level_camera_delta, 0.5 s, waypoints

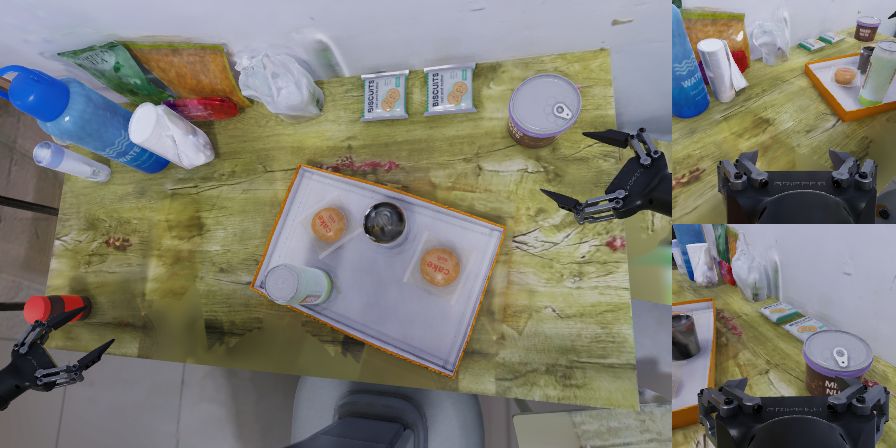R 164 627 198, -68 49 54, 62 0 79, 100. L -592 564 -43, 51 60 62, 77 0 -64, 85. Camera 719, -27 94 18, 96 28 0

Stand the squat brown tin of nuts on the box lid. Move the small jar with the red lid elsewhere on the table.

R534526558501499502501 L352514472496467503505
